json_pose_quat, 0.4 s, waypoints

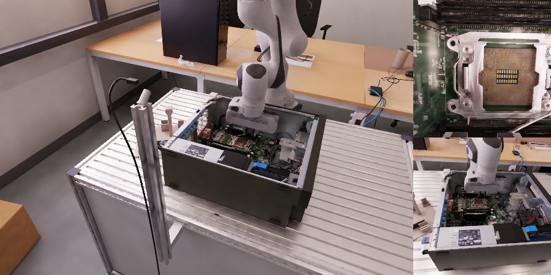R 257 118 64, -10 -8 -99, 47 -88 2, 20. Camera 958 737 702, -49 -64 -59, -79 61 0
{"arm": {"position": [0.257, 0.118, 0.064], "rotation": [0.027, 0.968, 0.242, -0.059], "gripper": 0.020}}

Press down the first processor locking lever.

{"arm": {"position": [0.256, 0.126, 0.051], "rotation": [0.012, 0.969, 0.238, -0.058], "gripper": 0.022}}
